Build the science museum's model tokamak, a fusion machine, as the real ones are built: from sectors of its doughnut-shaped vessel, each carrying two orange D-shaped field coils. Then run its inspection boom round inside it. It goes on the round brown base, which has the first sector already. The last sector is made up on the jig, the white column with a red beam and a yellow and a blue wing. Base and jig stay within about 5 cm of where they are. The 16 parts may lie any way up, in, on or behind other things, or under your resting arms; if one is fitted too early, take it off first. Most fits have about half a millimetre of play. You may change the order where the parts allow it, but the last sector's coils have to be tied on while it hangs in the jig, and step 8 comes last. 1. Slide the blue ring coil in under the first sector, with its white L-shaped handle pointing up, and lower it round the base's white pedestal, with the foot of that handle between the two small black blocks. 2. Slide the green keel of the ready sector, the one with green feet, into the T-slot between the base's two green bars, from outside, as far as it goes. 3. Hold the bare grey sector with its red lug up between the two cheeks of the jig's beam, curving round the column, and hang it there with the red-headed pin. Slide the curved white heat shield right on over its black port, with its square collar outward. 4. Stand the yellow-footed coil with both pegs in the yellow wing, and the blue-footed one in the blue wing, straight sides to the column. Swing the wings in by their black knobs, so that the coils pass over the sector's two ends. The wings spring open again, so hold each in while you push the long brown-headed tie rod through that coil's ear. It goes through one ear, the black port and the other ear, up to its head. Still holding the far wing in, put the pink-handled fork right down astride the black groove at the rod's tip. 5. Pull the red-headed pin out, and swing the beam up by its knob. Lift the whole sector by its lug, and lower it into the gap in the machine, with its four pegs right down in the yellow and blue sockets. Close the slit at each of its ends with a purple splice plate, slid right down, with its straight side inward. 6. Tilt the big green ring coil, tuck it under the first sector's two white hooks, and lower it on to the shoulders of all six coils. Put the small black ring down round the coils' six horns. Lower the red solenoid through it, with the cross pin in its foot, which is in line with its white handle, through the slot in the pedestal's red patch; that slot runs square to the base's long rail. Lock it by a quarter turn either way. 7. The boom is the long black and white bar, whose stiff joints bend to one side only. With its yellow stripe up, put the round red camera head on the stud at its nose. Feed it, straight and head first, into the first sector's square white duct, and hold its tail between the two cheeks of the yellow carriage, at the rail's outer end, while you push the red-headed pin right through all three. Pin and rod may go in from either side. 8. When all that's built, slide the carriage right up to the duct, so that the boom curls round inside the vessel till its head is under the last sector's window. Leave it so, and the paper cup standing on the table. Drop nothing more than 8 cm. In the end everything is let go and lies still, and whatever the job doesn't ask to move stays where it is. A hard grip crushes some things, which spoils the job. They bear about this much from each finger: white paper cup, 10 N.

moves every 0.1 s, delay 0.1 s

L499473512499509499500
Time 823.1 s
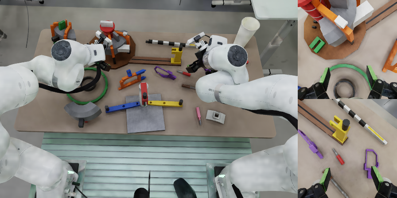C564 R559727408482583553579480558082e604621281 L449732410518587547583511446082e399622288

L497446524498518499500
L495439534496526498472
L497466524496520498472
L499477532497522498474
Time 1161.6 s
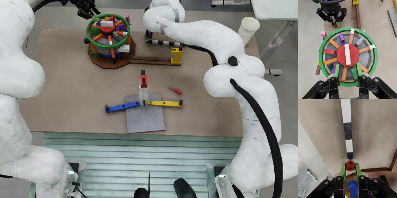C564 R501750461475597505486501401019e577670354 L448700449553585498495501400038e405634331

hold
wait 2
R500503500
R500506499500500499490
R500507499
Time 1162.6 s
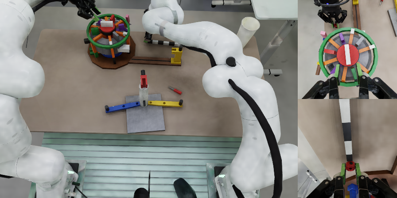C564 R501753461476597504487501401019e576671354 L448700449553585498495501400038e405634331

R500506500
R500505500
R500504500
hold
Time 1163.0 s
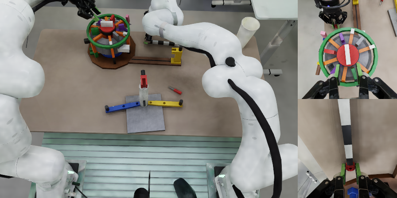C564 R501755461476597504486501401019e576672354 L448700449553585498495501400038e405634331

hold
hold
R500501500500500500526
R500500500500500500526
R500500500500500500526
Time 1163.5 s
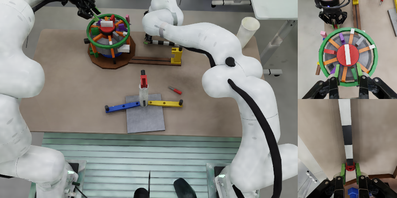C564 R501755461476597504486501401023e576672354 L448700449553585498495501400038e405634331

R500500501500500500520
R500500500500500500512
hold
hold
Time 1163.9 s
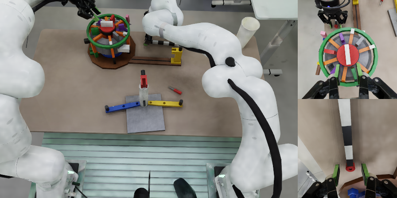C564 R501756461476597505486501401046e576672354 L448700449553585498495501400038e405634331

hold
R503489500
R505478499
R517468496
R525466494499500499500
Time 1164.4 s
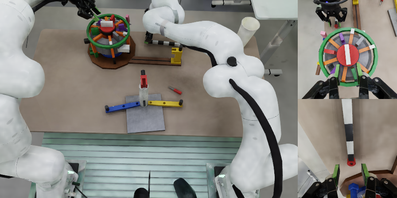C564 R502750461476597505486502401046e577669353 L448700449553585498495501400038e405634331

R548481492499499498500
R563494489499499496500
R573503488499500496494
R569500488500500497494
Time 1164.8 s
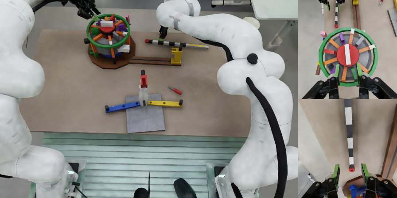C564 R524743459481598504487501401046e586656348 L448700449553585498495501400038e405634331

R566497488499499497493
R568499488499499497500
R569499490499500496500
R568499489500500496500
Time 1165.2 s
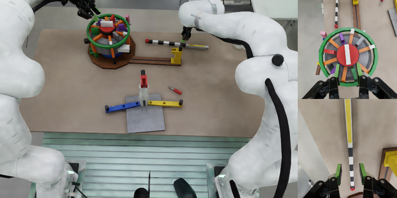C564 R553742455486599503488501401038e596645342 L448700449553585498495501400038e405634331

R557499490500499497500
R549500491500499498500
R531500495500500498500
R521499496
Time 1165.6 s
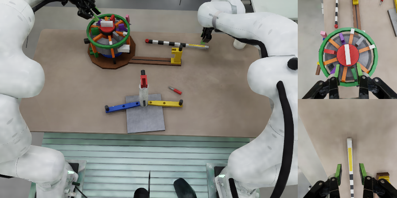C564 R576742452491600502488501401038e602640337 L448700449553585498495501400038e405634331

R507500498
R503500499
hold
hold
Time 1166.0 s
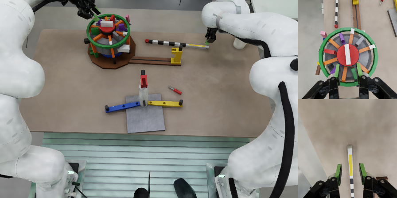C564 R580741451491600503488501401038e603639336 L448700449553585498495501400038e405634331

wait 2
R497513500
R496523500
R496527501500500501500
R499513501
R500507500
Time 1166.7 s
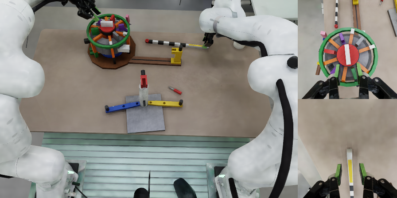C564 R578749451491600502488501401038e603641338 L448700449553585498495501400038e405634331

R499509500
R499513500
R499511501
R499507500
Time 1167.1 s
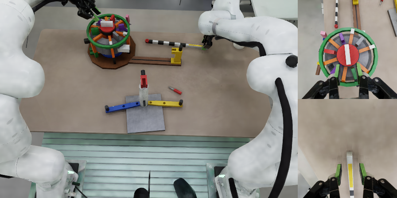C564 R578753451490600502488501401038e603643340 L448700449553585498495501400038e405634331

R500504500
R500506501
R500506501
R500508501
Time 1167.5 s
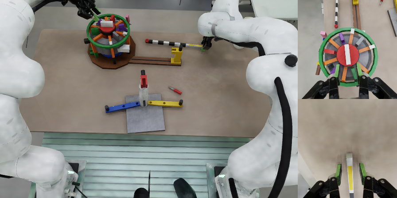C564 R578755451490599502488501401038e603643340 L448700449553585498495501400038e405634331

R500505500
R501502500
hold
R501500500500500500462
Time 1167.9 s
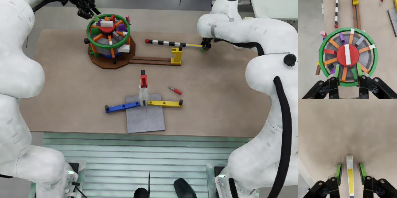C564 R577757451490599502488501401038e603644341 L448700449553585498495501400038e405634331

R501500500500500500462
R500500500500500500465
R500500500500500500473
R500500500500500500481
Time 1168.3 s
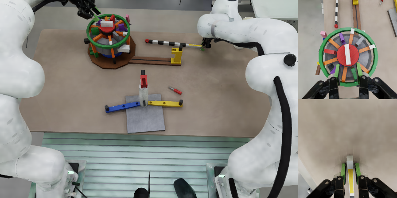C564 R578757451490599502488501401016e603644341 L448700449553585498495501400038e405634331

R500500500500500500487
R500500500500500500487
R500500500500500500487
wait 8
R500493500
R500486500
R500474499
R499467498
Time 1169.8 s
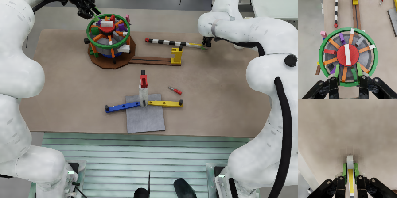C564 R578753452490600503488501401013e603643340 L448700449553585498495501400038e405634331

R496460490499502500490
R493455483
R489450471499504500490 L524498490500503504500
R487449463500505501490 L548497480501505507500
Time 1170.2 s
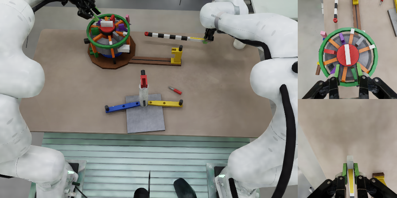C564 R576737447491600502486501401013e602636331 L449700448553585497494501400038e406634330

R484455454500506500490 L564502474502506509500
R483461450500507500490 L557509476502505509500
R481476445499507500490 L550517478501505508495
R480486443499508501490 L555516479502505508495
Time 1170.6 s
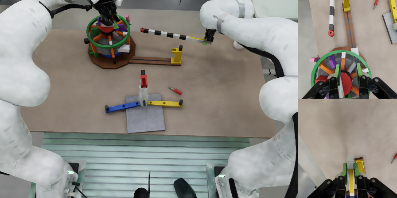C564 R570719428491600502477500403013e600626312 L472702438542591494484501401037e412633327

R482511446500507500490 L556518478502505508500
R482528452501506500490 L554519479502505509500
R488539469501505500490 L553519480502505508500
R493537483501503501490 L554519481502505508500
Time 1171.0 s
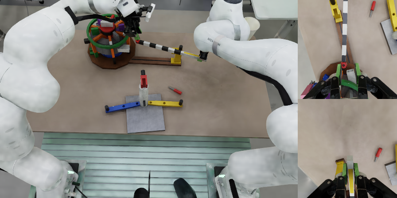C564 R563724407492600502468499405013e598622295 L496709428531595493476501403033e420635327

R497524494 L554520481502505508500
R497517496 L552519482502505508500
R497505499 L544515485502504507500
R498501500 L535511487501503506500
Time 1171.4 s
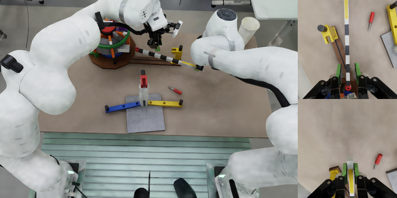C564 R562734403492600503466500406013e598622295 L518718419520598494468500405033e430640330

R498499501 L522506493501502504500
R498499501 L516504495501502503500
R498499501 L506501499
R499499501
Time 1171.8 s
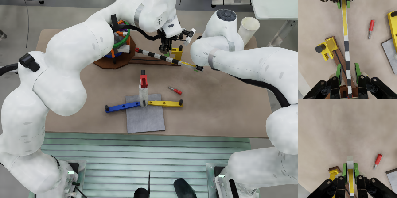C564 R561734403491600503466500406013e598622295 L527721416515599494465500406033e436644332

hold
hold
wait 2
L502511499
L503520499499500499500
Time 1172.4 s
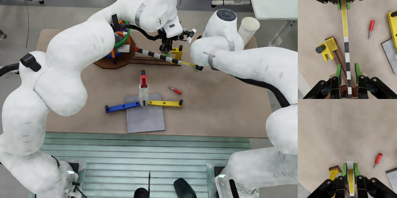C564 R561734403491600503466500406013e598622295 L527721416514599494465499406033e436645332

L505523499
L504517500
L503510499
L503510499
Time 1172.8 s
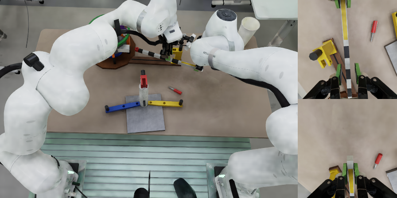C564 R561734403491600503466500406013e598622295 L528728415514599493465499406033e437646333

L503510500
L502508500
L501507500
L502507499
